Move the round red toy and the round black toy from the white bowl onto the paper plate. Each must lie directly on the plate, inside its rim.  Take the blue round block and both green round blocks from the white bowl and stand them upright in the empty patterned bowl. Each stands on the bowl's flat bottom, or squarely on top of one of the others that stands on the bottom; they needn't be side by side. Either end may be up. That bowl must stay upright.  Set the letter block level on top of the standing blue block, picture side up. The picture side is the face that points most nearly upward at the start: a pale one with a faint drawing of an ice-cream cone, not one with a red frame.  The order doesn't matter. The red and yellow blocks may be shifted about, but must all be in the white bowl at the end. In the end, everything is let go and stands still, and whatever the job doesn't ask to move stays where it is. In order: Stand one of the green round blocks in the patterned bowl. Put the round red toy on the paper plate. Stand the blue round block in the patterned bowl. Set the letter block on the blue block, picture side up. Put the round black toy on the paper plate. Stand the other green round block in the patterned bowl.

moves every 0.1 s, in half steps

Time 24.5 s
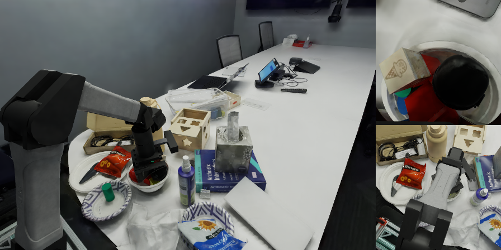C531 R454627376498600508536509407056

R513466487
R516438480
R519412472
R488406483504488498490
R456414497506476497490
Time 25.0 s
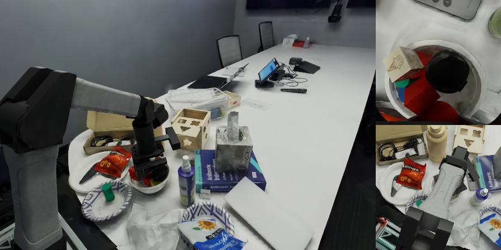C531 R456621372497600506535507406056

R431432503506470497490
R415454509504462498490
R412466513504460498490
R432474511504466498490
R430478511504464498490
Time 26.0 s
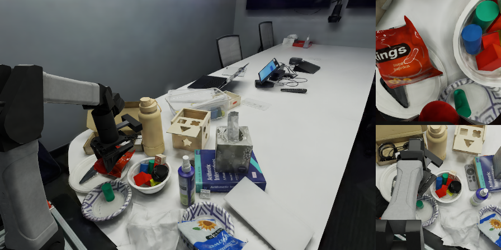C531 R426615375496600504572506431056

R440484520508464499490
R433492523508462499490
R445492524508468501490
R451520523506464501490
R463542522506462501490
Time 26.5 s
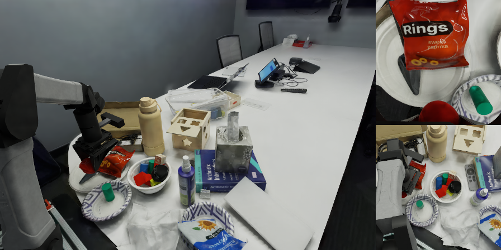C531 R413616376496600505587506451056

R473546523506466501490
R482552518506472501490
R489548513506478501490
R495544512506484503490
R497538514506486503490
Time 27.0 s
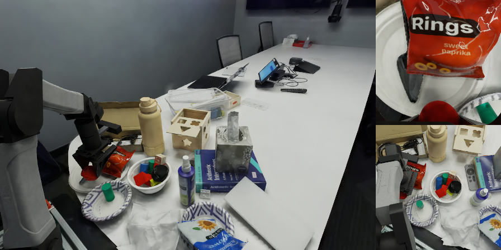C531 R411625376496600504593505463056

R494532515506488503490
R494526515508490503490
R495524512506490503490
R495522510504490502490
R493522509504490502490
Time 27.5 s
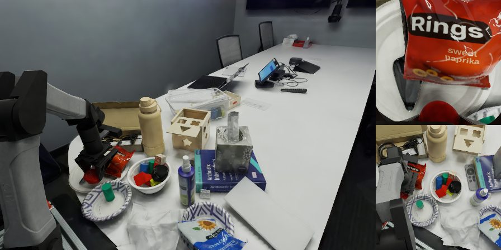C531 R411630377496600506594506467056

R493522509504490502490
R493516505504492502490
R493510507502494502490
R493506507502494502490
R493504507502496502490
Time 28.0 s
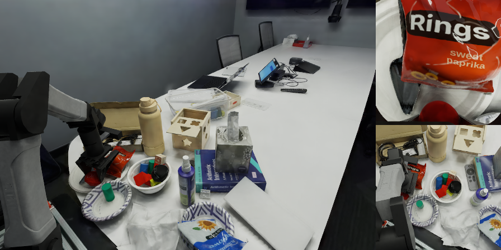C531 R411632377496600506595506468056

R493502507504496502490
R493502507504496502490
R493502507
R494502503
R496502500
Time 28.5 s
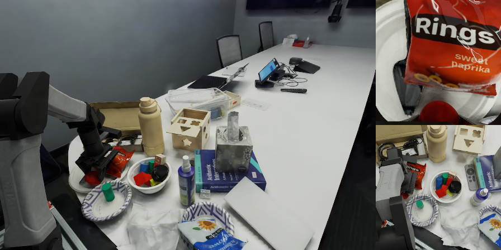C531 R411632378496600507595506470056

hold
hold
hold
hold
hold
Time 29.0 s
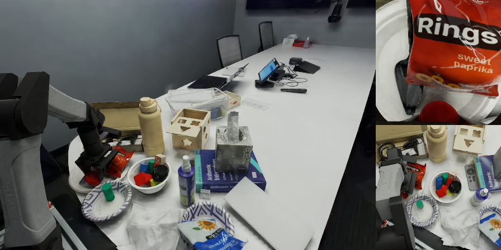C531 R410632378495600507595507470056

R500500498498500500516
R500500498498500500516
R500500500498500500512
hold
hold
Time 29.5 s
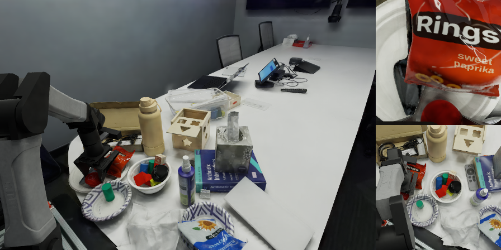C531 R410633378495600507595507470069

hold
R500496500
R504470504
R507444511
R510406515506500499500
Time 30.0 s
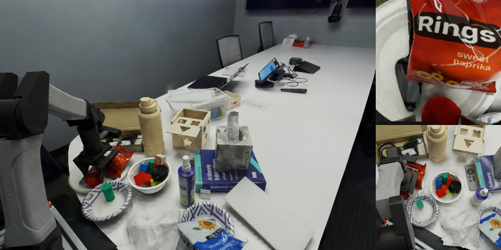C531 R410631378495600505595506470069

R512376515510500497500
R540388504517500492500
R568408499524502486500
R591436494524502482500
R604466491524502478500
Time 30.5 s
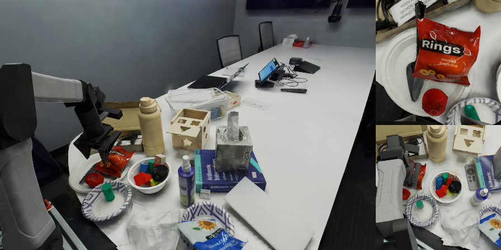C531 R418613381498599517595507471069

R605486493527500475500
R605492499531498473500
R607488512537498474500
R606484522539498474500
R602484525539498474500
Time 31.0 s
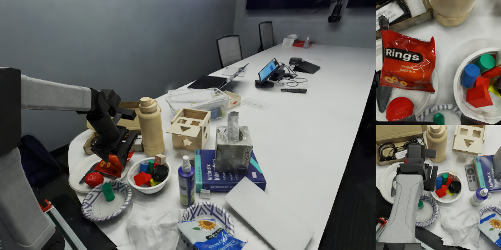C531 R434614377507596527596501470069

R580484525533498477500
R566492525528498481500
R554498524524498484500
R548502521522500486500
R542500517517500488500
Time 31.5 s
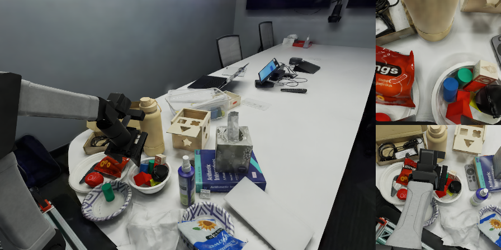C531 R446616379515591539596497471069

R534496518517500490500
R531496515515500492500
R529498513513500491500
R527502509511502493500
R525502509511502493500
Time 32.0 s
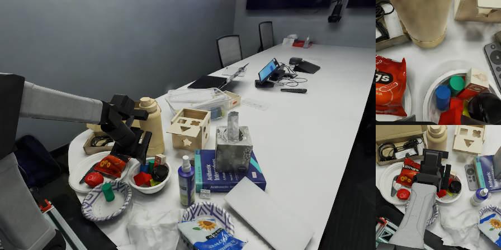C531 R451617381518588544596495471069

R521504506509502495500
R516502504509502495500
R512502503506502497500
R510502501
R510500501
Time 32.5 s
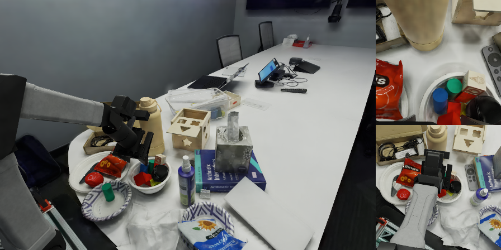C531 R452617382519587545596494471069

R510500499
R508500499
R506500499
R504496500
R502494502
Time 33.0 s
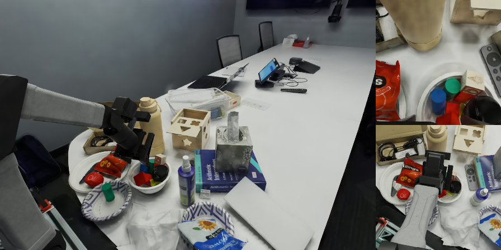C531 R453618382520587546595494470069

R502492502
R502494500
R502494500
R500494500
R500496500
hold
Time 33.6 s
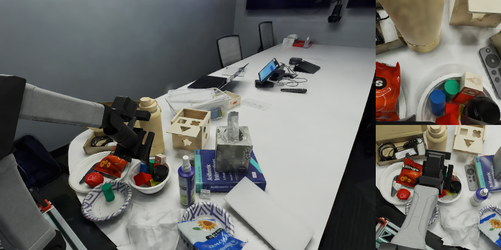C531 R453617382520586547595494470069

hold
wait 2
R504520504500500500492
R505534509500500500492
R509544511500500500483
R509546511498500500483
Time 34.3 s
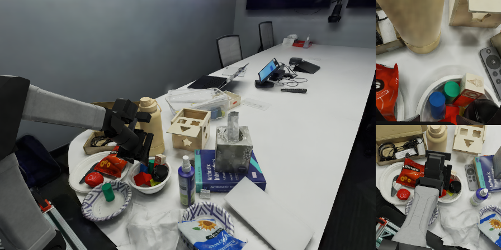C531 R454619383521585548595494470055

R509546511496500500492
R507540511
R505534511498500500491
R505534509498500500486
R503534506
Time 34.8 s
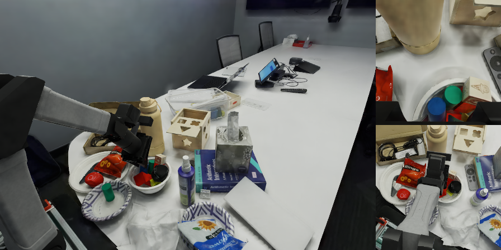C531 R455624385521585548595494470034

R503536506
R504534504
R502528502
R502524500
R500520498
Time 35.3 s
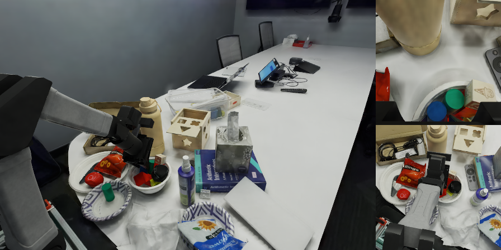C531 R455626386521585549595493470034

R500520498
R500522496
R500522496
R500518496
R498512496
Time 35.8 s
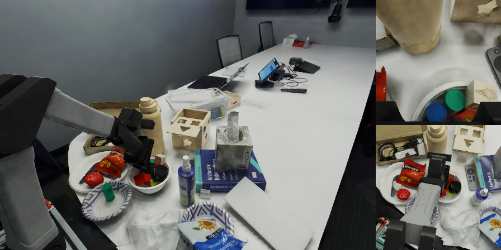C531 R455628386521585547595493470034

R498506498
R498504498
R498504498
R498504498
R498502498
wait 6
R498502498500500502493
R498502498500500502493
R498502498500500500487
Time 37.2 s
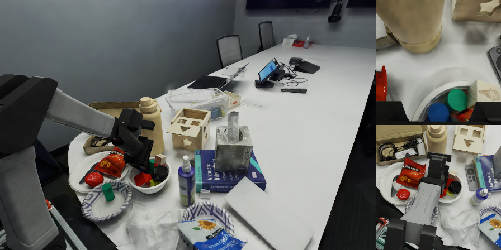C531 R455628386520586547595494471028

R500500498500500500487
R500500498500500500493
R500500498498500500487
R502500498498500500493
R502500498498500500493
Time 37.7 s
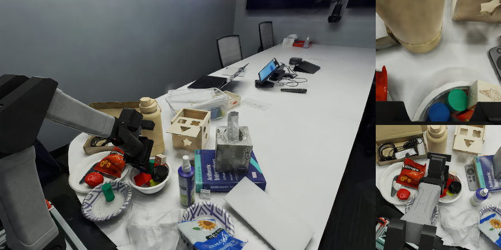C531 R455628386520586548595494471026

R502482498498500500493
R500462498
R497432492500504498490
R493402491505506494490
R485362486517514488490
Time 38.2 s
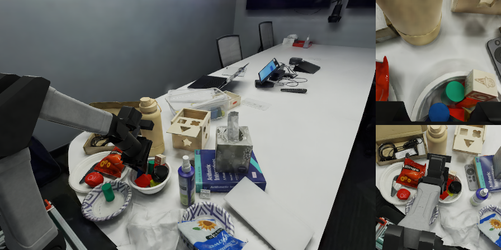C531 R454624381520588543595493470026

R479332488526522483490
R463330474532530479490
R454344457533534477490
R452382444530536481490
R455420433526536483490
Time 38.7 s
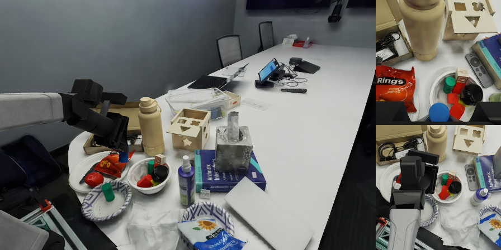C531 R443597376536575556590489458026

R460450425522538486490
R478472443515532490490
R478474445519530490490
R472476445525530489490
R459478433530530487490
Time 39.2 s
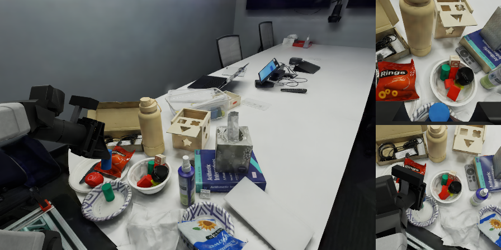C531 R434594364548567556583486446026

R473476451527526491490
R483490452529530491490
R483504450531532489490
R468518440534530488490
R481534456537528490490
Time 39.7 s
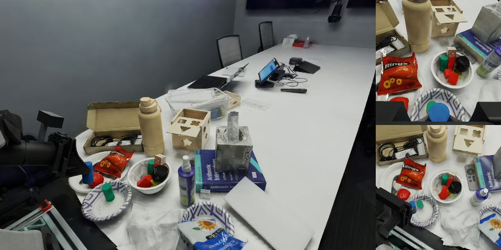C531 R424598354557556559578485439026

R503550474539532490490
R513556487539530492490
R506534501536522498490
R495522513538514504490
R492516521535510508490
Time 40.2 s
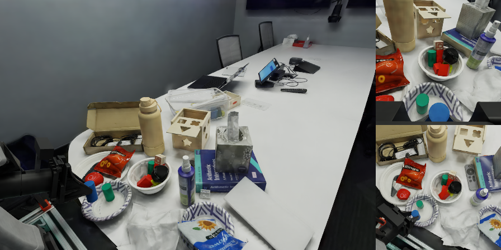C531 R426610348570544556568485428026

R492520521529506507490
R488518521525504509490
R483512524525502509490
R481508524523502509490
R484506522521502508490
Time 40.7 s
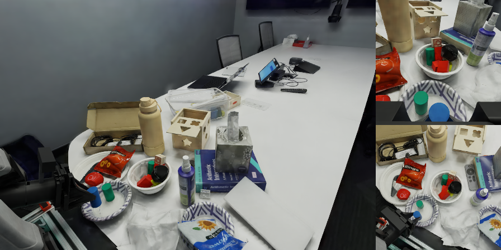C531 R427616348572541557566488426026

R486504521519502508490
R486504521519500508490
R486506521517500508490
R484500520517500508490
R484494520515500508490
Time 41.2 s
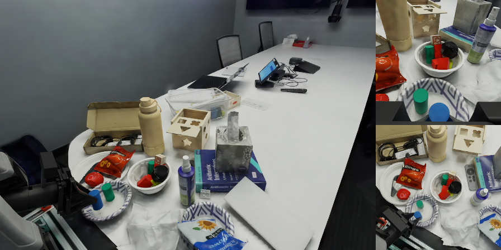C531 R427619348572539557565490425026

R484490520515500508490
R486488519515498506490
R486488519515498506490
R486488519513498505490
R488490515512500505490
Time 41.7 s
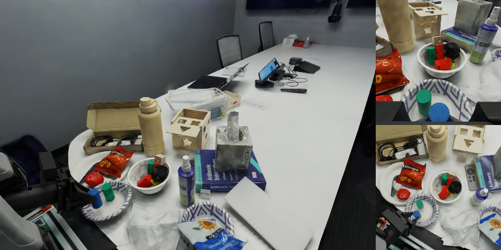C531 R426619349572538558565493425026

R491490511508500505490
R493492507506500505490
R493492507
R493494505
R496496504
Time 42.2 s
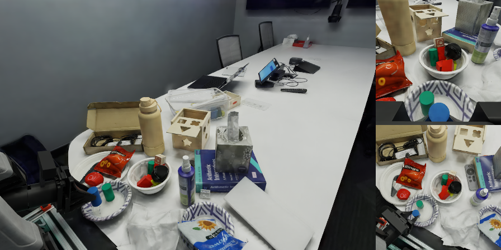C531 R425618350571538560565497424026

R498498504
hold
hold
hold
hold
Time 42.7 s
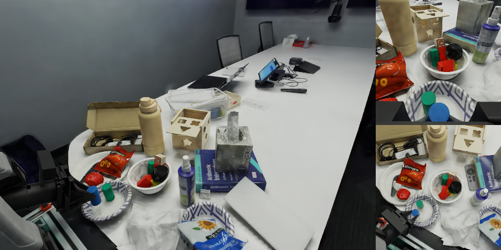C531 R425618351570538560566498425026

hold
R502514500499500494490
R504526502497500492490
R506534503497500488490
R508532503499500490490
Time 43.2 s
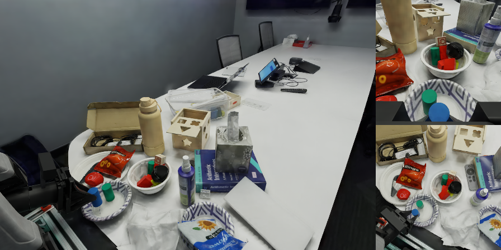C531 R425620351571537560566495425026

R508530501499500492490
R508526497
R511528493499500494490
R513528489497500494490
R513528489497500494490
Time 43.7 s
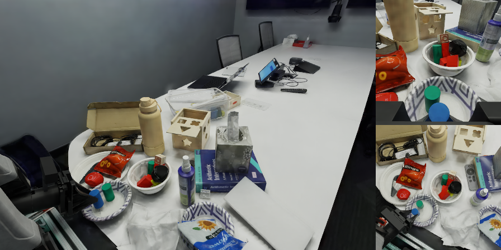C531 R424624353572535560566494425026

R513524489497500494490
R511518489496500496490
R513512489496500496490
R513510487495500493490
R513510487495500493490
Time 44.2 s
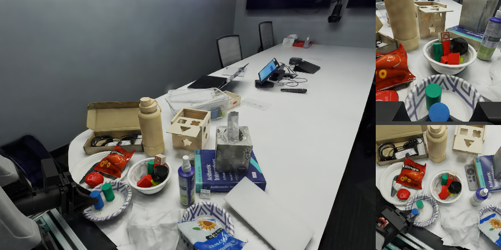C531 R424626353572535561566495425026

R516510486495502493490
R513508487496502496490
R509504491
R506500497
R504500498
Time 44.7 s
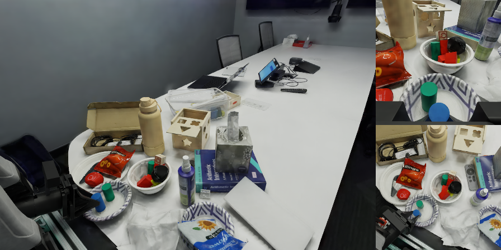C531 R425627352572534560566492425026

hold
hold
hold
hold
R500500500500500500520
R498500500500500500520
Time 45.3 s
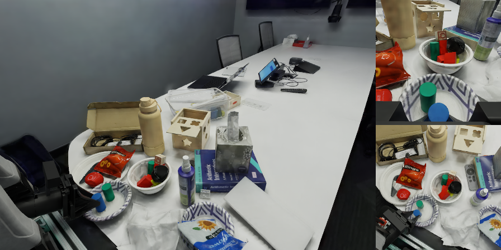C531 R426627352573534560565492425028

R498500500500500500516
hold
hold
hold
hold
R490474497
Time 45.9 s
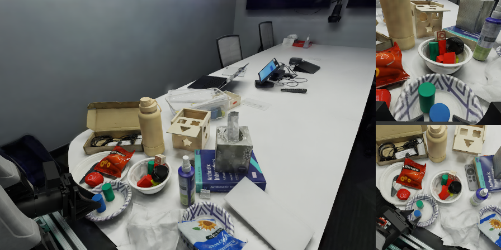C531 R426627351573534559565492424044

R483448490
R498416504491498509500
R518394516482498518500
R547412529469498525500
R552444540457488522500
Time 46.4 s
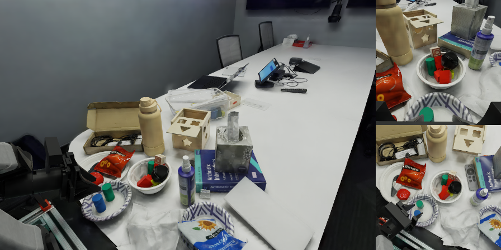C531 R430611353573540556561499421044

R534478542454478517500
R524490553453470523500
R523486567458468532500
R515486564471470531500
R517490566472468533500
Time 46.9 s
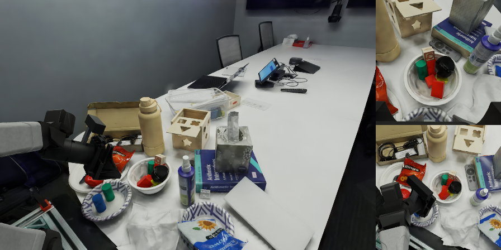C531 R444607362565564541563486423044

R519496562472468535500
R515496552477472530500
R520492553476474532500
R523492551472472535500
R518496542474476531500
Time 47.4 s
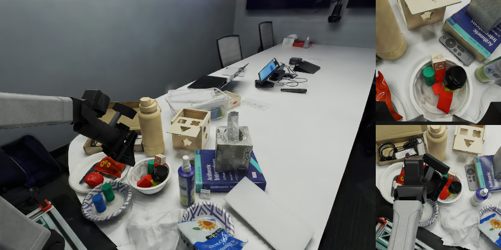C531 R453606373549580534570487430044

R528494539474478533500
R526496535472478535500
R520496534474480531500
R528496535476482532500
R525496527474480533500
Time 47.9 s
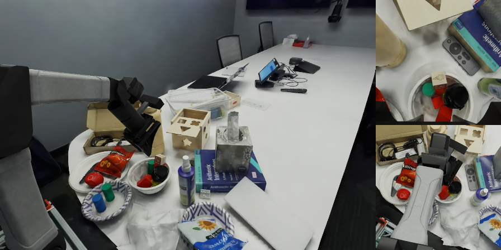C531 R462605382533591524576490435044

R527496531476480534500
R516498520483484526500
R506508505484486522500
R500514502486486521500
R503516510488488519500
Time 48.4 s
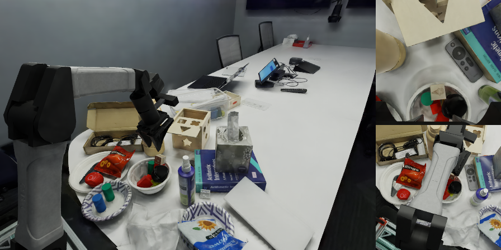C531 R468605387522596516579492440044

R507516513492490515500
R507512509495492513500
R505508509497492512500
R505506511497492510500
R505508513497494510500
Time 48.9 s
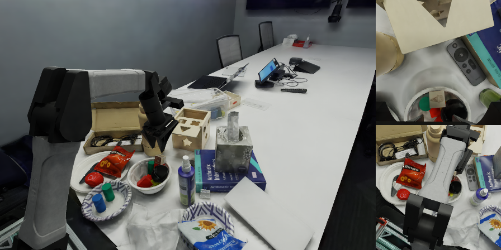C531 R471608389516598511581494442044

R507508513497494510500
R505506511499494510500
R499504506499494508500
R496502504501494506500
R494500503501496506500
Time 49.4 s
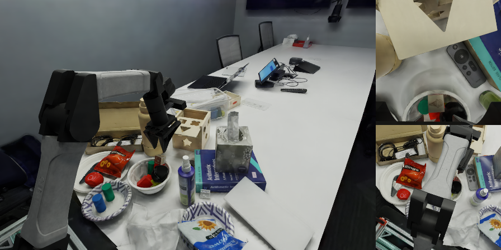C531 R472609390514599510582494442044

R495500506503496506500
R495500506504496504500
R497500506502496504500
R500500504
R502500504
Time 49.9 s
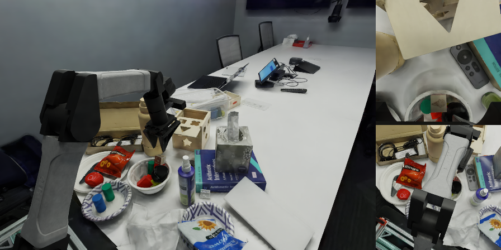C531 R471609391512599511583496444044

hold
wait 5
R500518498
R500534498500498500500
R500546496
R500546496
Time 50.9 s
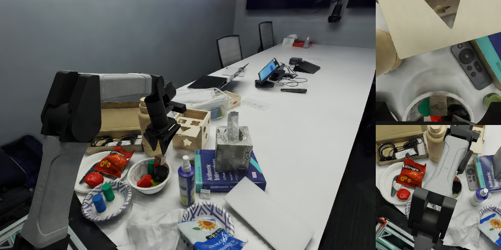C531 R471612390510599510583497445044

R504538500
R506530505
R504530504
R502530502
R500530502
